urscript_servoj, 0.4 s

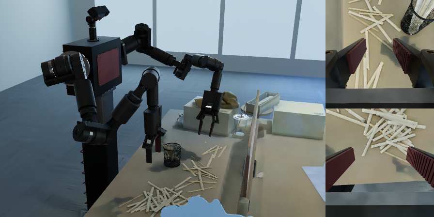R joints -69 60 127 -110 45 143 16, 446 -434 181, 0 2 -100, -1 -100 -2, 86. L joints 11 85 -46 -41 -82 73 43, 563 -24 138, -5 -53 -84, -100 3 4, 49. Camera 943 -1675 885, -32 88 -34, 94 35 0
servoj([-1.2067, 1.0556, 2.2104, -1.9213, 0.7927, 2.4877, 0.2790]) # right
rq_move(0) # right
servoj([0.1954, 1.4770, -0.7945, -0.7217, -1.4298, 1.2709, 0.7553]) # left
rq_move(110) # left

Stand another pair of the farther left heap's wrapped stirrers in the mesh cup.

servoj([0.2348, 1.4990, -0.6863, -0.3889, -1.5996, 1.1122, 1.0776]) # left
rq_move(107) # left
